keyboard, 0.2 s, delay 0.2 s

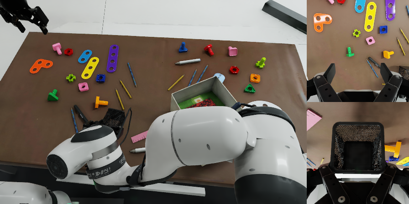R -189 754 345, 18 73 66, -97 1 26, 76. L -451 507 608, 1 100 3, 99 -1 -16, 87. Camera 847, -2 86 51, 100 2 0

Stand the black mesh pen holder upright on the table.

R> d8 r7 w9 k4 j1 x40
